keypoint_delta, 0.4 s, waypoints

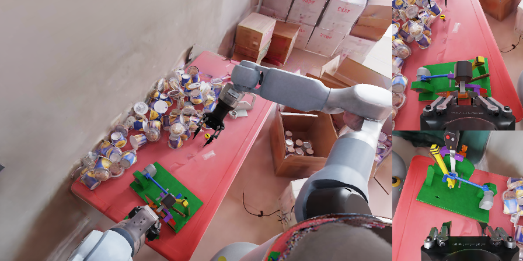R 12 705 477, -52 77 -38, -82 -32 48, 47. L -120 685 207, 14 84 53, 70 29 -65, 20. Camera 906, 0 80 60, 100 0 0

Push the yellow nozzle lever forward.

R500500430462485522538515478 L449490470505501497499499503
